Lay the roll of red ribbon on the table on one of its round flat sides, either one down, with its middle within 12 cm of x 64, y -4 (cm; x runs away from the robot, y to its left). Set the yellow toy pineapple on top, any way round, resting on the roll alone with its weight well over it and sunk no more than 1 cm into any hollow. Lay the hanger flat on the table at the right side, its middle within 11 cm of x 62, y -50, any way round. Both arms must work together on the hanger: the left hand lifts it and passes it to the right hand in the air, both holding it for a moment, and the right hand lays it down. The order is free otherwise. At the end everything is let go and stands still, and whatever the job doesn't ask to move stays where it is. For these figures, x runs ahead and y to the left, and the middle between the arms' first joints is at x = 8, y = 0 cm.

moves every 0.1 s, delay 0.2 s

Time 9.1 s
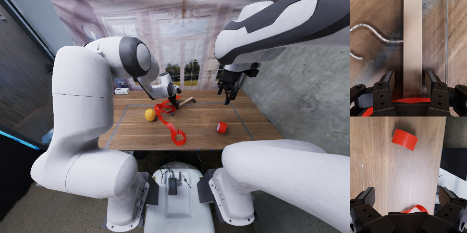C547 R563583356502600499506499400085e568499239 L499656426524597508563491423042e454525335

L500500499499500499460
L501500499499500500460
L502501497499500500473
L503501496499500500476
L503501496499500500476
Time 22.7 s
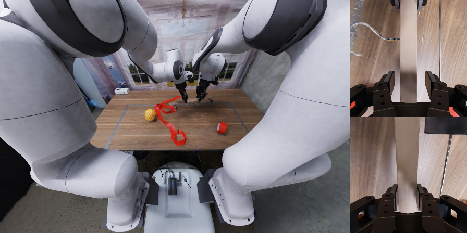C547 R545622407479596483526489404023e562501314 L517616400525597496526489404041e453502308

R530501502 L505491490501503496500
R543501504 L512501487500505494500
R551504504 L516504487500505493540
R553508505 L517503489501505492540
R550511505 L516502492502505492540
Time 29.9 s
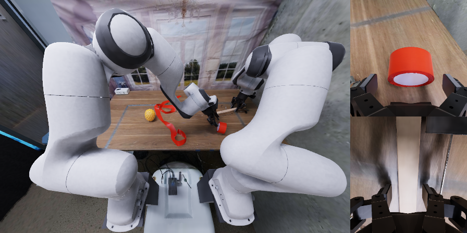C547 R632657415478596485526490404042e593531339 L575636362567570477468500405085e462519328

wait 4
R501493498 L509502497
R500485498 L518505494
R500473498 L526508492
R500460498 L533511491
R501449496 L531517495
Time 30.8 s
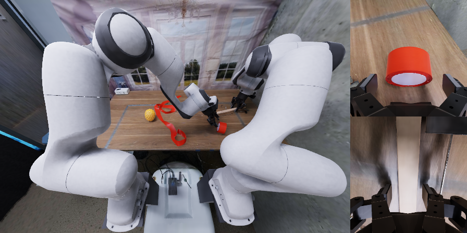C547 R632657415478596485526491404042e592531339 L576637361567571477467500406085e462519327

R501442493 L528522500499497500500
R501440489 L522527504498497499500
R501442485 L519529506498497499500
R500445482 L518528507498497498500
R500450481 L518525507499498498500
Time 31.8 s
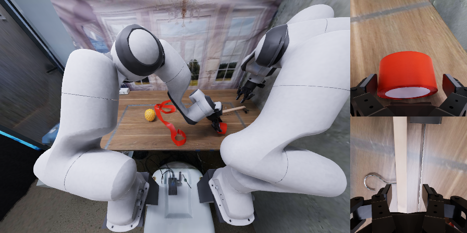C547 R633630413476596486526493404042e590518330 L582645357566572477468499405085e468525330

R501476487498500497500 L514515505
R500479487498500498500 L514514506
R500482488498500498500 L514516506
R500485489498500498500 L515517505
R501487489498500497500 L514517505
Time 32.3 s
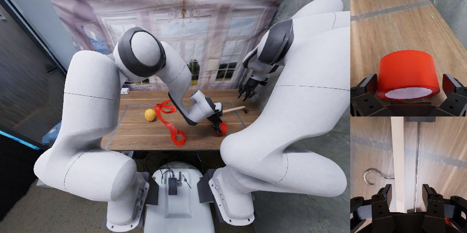C547 R633625412476596486526493404042e589516328 L583646357566572477468499405085e469526331

R501488489498500497500 L515518505
R501488490498500497500 L514518505
R500489492 L514516506
R499491494 L513514506
R499495497 L513512506
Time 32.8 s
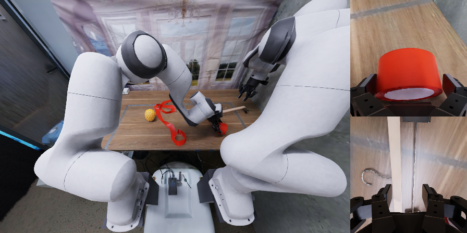C547 R633624411477596485526491404042e589515327 L584649356566572477468499405085e470528332

L512511506
R500503500 L512510506
R501504501 L512510506
R501504502 L511510504
R502503503 L508510503
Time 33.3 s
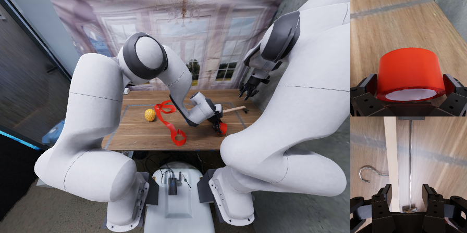C547 R632621409478596485526490404042e588513325 L585649357566571477468499405085e470529333

R502502503 L504507501
R502502503 L501503501
R502502503
R502502503 L498496500
R502502503 L498496499
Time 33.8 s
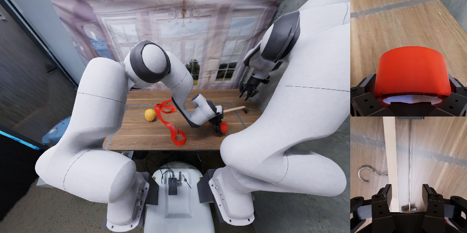C547 R632621409478596484526490404042e588513325 L588653358567570478468500405085e472534334

R502502503 L497496499
R502502503 L497496499
R502502503 L497496499
R501501503 L497496499
R501500503 L497497499
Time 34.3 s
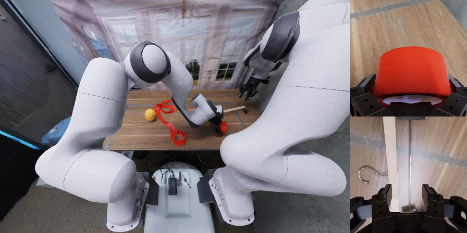C547 R632622409478596484526490404042e588513325 L588653358567571478468501405085e472534334

R501499502 L497497498
R501499502 L497497498
L497498498
L497499497
L497500496
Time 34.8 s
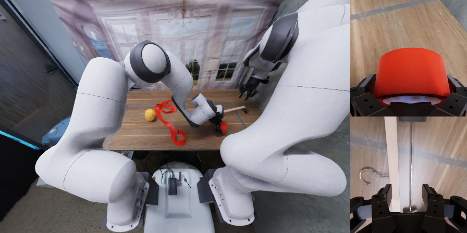C547 R633622410479597485526491404042e588513325 L588652359567571478468501405085e472533334

L497500497
L498500498
hold
hold
hold
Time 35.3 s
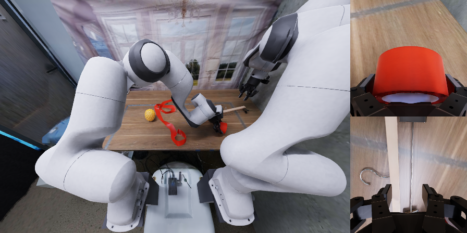C547 R633622410479597485526491404042e588513326 L587652358567571478468500405085e472533334

hold
L501500499499500500460
L501500500499500500460
L501500500500500500460
L501501501500500500460
L501501501500500500460
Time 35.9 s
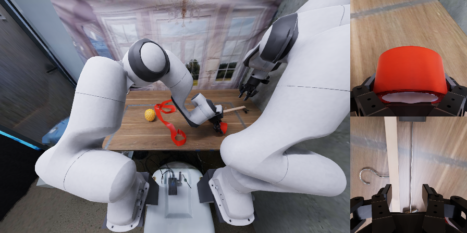C547 R633622410479596485526490404042e588513326 L587652358567571477468500405076e472532334

L501501501500500500460
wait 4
L496484503501500502490
L492468506503501504490
L479468514507503510490
L466474520511505516490
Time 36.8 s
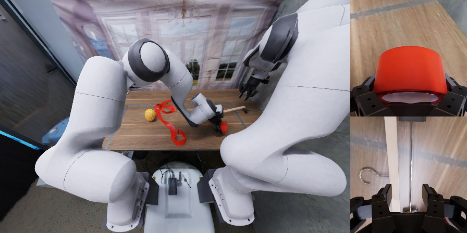C547 R633622410479596485526490404042e588513326 L587651358567571477468499405076e472531333

L468484514510504515490
L465491514511504516490
L463496514512505517490
L470500511510504514490
L467500515511504515490
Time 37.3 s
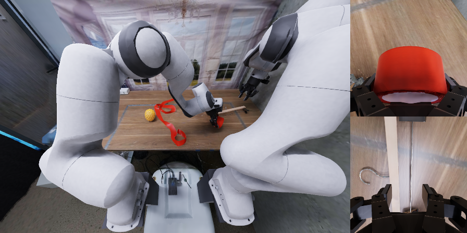C547 R633622410479596485526490404042e588513326 L577644366553583482463504407076e473521324

L465498517512505517490
L472498513510504514490
L470496514510504515490
L468495515511505516490
L474496512509505513490
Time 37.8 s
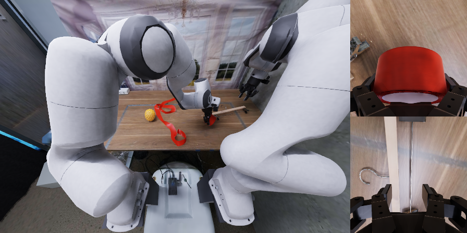C547 R633622409479596485526490404042e588513326 L564645373534593491457507410076e476516317

L471495514510505514490
L469496516511506515490
L475496512510505512490
L473496513510505513490
L470496514511506515490
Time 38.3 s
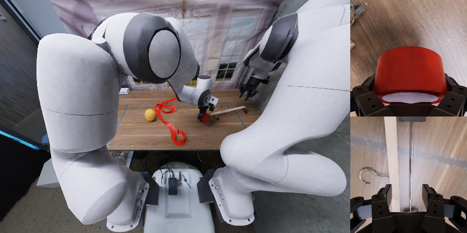C547 R633622409479596485526490404042e588513326 L552645381515599502450509414076e479514313

L476496511509505513490
L474495513510506514490
L472495515510507515490
L478496511509506512490
L475496513509506513490
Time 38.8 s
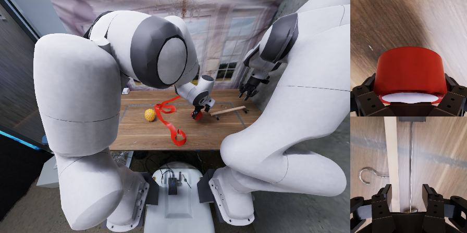C547 R633622409479596485526490404042e588513326 L540645388496599514443509418076e481513309

L473497515510507515490
L479498511508506513490
L478499514509506514490
L475501516510507515490
L481503514509506512490
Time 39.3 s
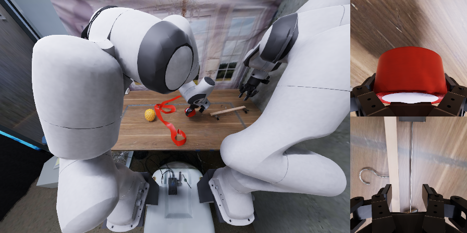C547 R633622409479596485526490404042e588513326 L527643396478594527437508423076e483513306

L479506516509506514490
L476507519510507516490
L483507516509506513490
L482510516509506514490
L483512516509507514490
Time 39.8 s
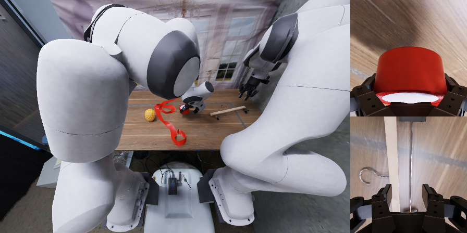C547 R633622409479596485526490404042e588513326 L515642403463584540431505428076e486514304

L487512514507506512490
L495518509505505509490
L502522506503504505490
L507523505502504503490
L510522505502504502490
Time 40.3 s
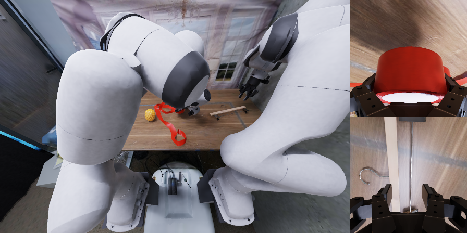C547 R633622409479596485526490404042e588513326 L506645407454574549428500431076e491518304

L512520507502504501490
L513518507502504501490
L514516508502504501490
L514516508502504501490
L514516507502504500490
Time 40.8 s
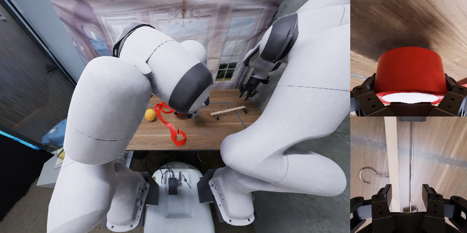C547 R633622410479596485526490404042e588513326 L504650407452572549428499431076e494522305

L514514507501504500490
L514512506501504500490
L514509506501504500490
L514508506501504500490
L514507506501503499490
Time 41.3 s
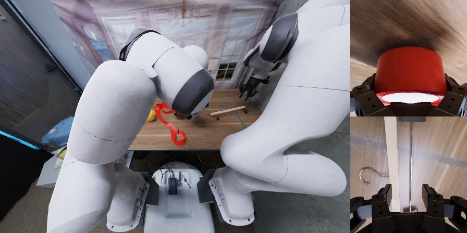C547 R633622409478596485526490404042e588513326 L504653407451572550428499431076e496524306

L514507506501503499490
L512506505501503500490
L508505503
L504504501
hold
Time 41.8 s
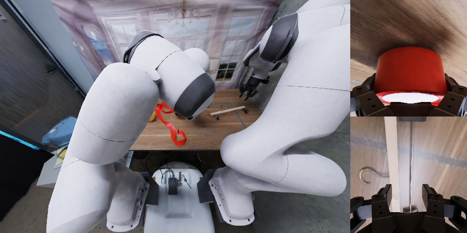C547 R633622410478596485526490404042e588513326 L506654409453571552426500433076e497526306

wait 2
L498500499
L498500498
L499500498
L499500498
L499500498
L499500498
L499500498
L499500498499499499514
L499500498499499499509
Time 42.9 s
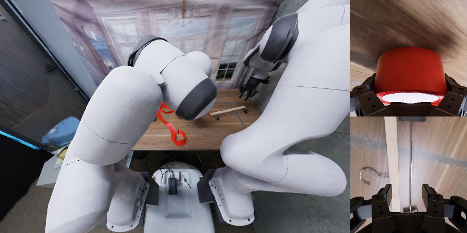C547 R633622410478596485526490404042e588513326 L507655409453571553425500434076e499527306

L500500498499500499509
L500500498499500500507
L500500497
L500499497
L500499497
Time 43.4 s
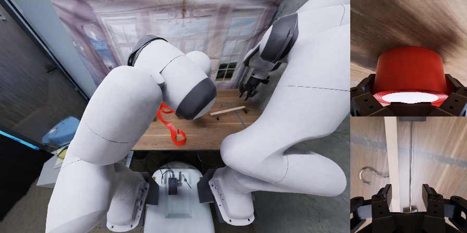C547 R633622410478596485526490404042e588513326 L507655409453571552426500433085e499527306

L500499498
L499499498
L499498499
L498498499
L500495498
L502493496
L504491494
L506489492
L507487491
L508486489
